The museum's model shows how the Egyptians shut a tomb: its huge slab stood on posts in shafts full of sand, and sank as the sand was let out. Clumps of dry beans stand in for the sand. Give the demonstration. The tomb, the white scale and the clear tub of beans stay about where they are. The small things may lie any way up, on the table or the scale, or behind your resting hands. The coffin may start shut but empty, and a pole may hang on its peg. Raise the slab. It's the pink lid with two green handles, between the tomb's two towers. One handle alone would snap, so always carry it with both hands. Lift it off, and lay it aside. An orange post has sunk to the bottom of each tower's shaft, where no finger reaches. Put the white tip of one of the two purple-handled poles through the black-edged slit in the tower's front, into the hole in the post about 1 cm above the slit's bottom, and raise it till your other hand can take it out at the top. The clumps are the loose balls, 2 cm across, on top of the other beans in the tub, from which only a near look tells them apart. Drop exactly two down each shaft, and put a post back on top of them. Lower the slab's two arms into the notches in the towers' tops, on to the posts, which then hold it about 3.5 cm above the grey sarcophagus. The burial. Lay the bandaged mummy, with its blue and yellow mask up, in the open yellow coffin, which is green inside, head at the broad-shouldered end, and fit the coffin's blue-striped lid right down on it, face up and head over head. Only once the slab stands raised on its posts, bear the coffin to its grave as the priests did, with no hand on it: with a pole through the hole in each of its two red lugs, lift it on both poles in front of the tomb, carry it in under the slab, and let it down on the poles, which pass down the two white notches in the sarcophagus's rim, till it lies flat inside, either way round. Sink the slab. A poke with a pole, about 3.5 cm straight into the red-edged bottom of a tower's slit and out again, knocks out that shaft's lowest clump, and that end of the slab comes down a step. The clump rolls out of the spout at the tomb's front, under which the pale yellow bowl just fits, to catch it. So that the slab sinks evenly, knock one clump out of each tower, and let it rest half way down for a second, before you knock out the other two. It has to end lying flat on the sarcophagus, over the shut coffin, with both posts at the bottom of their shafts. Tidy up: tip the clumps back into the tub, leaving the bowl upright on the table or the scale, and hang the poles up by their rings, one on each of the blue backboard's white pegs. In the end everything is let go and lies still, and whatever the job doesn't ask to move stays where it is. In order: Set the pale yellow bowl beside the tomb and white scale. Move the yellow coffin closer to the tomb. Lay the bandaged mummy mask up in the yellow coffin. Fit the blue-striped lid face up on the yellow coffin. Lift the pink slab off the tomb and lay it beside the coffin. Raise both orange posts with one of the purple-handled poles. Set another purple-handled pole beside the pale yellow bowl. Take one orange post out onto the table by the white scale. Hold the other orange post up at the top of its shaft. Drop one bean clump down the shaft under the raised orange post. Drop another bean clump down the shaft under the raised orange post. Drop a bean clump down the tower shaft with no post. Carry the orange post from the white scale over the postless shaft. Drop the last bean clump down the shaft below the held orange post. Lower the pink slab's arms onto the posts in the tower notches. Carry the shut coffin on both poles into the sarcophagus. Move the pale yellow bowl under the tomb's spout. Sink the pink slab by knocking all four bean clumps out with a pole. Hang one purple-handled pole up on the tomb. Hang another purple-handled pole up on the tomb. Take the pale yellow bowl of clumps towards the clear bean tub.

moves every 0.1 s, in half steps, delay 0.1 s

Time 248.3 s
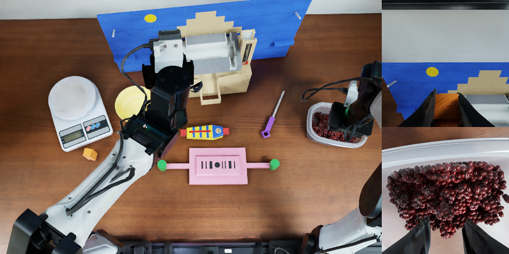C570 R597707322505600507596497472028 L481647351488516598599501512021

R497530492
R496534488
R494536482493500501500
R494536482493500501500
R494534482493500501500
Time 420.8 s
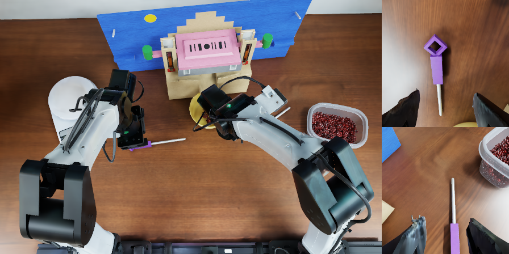C570 R546699331563564544559497420036 L462711317512599505485497599057

L503572471489500500500
L503550473492500499500
L504538476492500499500
L504526476494500500500
L504522476494500500500
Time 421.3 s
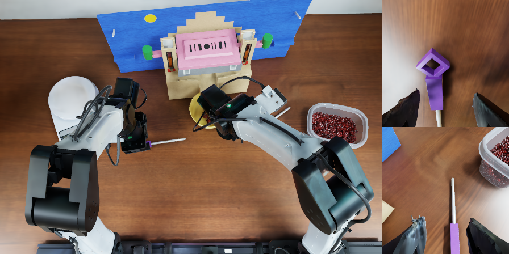C570 R546699331563564544559497420036 L462720317512599504485498599057

L504518476494500500500
L504518476494500500500
L504516476494500500500
L504516476494500500500
L503512482
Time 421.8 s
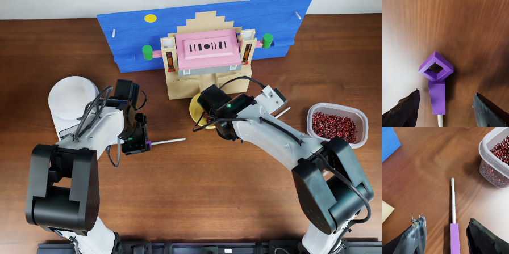C570 R546699331563564544559497420036 L462721316512599502484499599057

L504506491
L503502497
hold
hold
hold
R498500499495486496522 L501500498498500499460
